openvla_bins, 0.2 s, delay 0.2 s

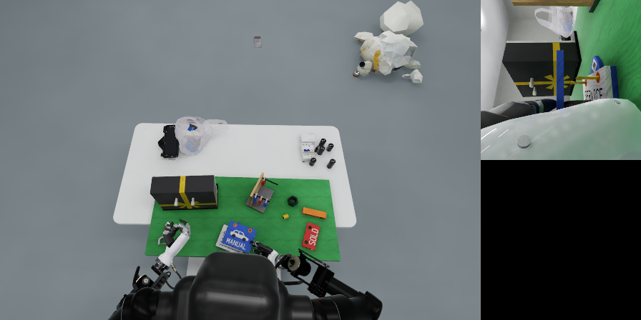R 43 359 1144, -63 -65 42, 4 52 85, 7, tips -55 119 182, -63 155 201, -63 120 151, -83 124 141, -103 129 132. L -259 252 1062, -26 -66 70, 95 -30 7, 25, tips 36 115 188, 39 177 198, 43 126 147, 64 131 139, 85 135 132. Camera 1286, 1 -47 -88

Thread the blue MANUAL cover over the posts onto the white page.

120 129 132 128 128 128 0 128 128 128 128 128 128 128 128 128 128 128 128 128 128 128 128 128 128 128 128 128 83 128 128 128 128 128 128 128 128 128 128 128 128 128 128 128
